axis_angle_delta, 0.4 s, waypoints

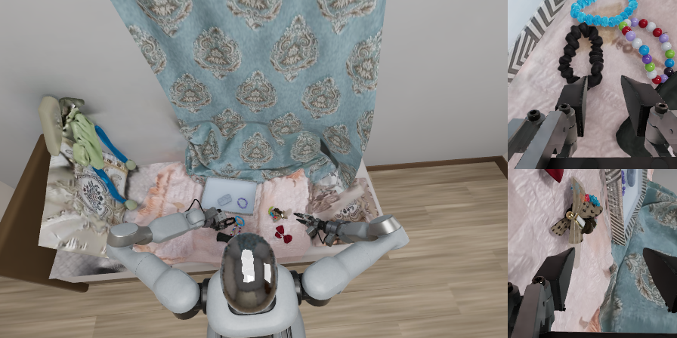R 418 -280 104, 53 75 -40, 23 33 91, 60. L 429 131 48, 17 -44 -88, -93 -38 1, 32. Camera -99 -12 1493, 53 -3 -85, -8 -100 -1

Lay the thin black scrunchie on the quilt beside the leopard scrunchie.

right position: 0.0 0.0 0.0; rotation: 0.40 -0.71 -0.58 0.1; gripper: 6.0
left position: 1.2 -1.4 -3.5; rotation: 0.02 -1.00 -0.06 0.5; gripper: 2.6
